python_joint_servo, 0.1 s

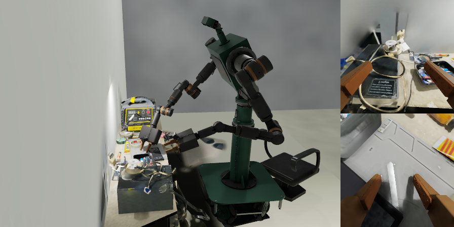R joints 165 -111 10 29 38 -34 -166, 542 46 25, 39 41 -82, 73 -68 0, 43. L joints -84 -93 106 -133 31 32 -20, 429 436 227, 94 2 -34, 2 -100 -2, 72. Camera 550 1778 898, -9 -93 -34, -99 10 0
right.servo_j([2.888, -1.934, 0.181, 0.513, 0.658, -0.595, -2.891])
right.gripper.move(0.043)
left.servo_j([-1.471, -1.616, 1.846, -2.328, 0.541, 0.556, -0.346])
left.gripper.move(0.072)

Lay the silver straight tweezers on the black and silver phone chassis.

right.servo_j([2.889, -1.937, 0.163, 0.500, 0.671, -0.581, -2.890])
right.gripper.move(0.041)
